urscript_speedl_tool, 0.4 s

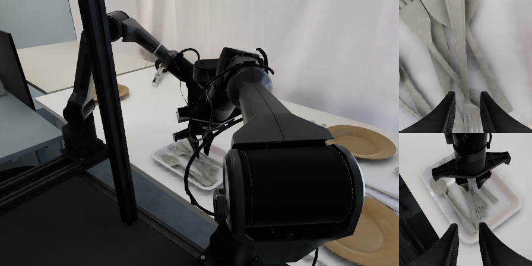R 25 288 562, -15 74 65, 97 -1 23, 20. L 5 466 705, 8 99 -10, 91 -3 41, 25. Camera 510, 0 49 87, 100 0 0

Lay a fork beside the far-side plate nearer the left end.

speedl(in_tool([0.000, 0.000, 0.000, 0.00, 0.00, 0.00]), a=5) # right
rq_move(203) # right
speedl(in_tool([-0.001, 0.000, 0.025, 0.00, 0.00, 0.00]), a=5) # left
rq_move(196) # left
